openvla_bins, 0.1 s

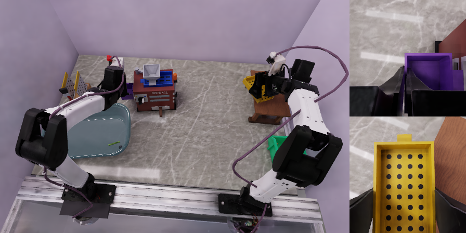R 357 -122 841, -30 -35 89, 94 -28 20, 74. L -245 -131 913, -9 -43 90, 100 -5 8, 3. Camera 849, 1 -50 -87

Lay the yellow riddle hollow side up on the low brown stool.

138 127 133 128 132 136 99 128 128 128 128 128 128 0
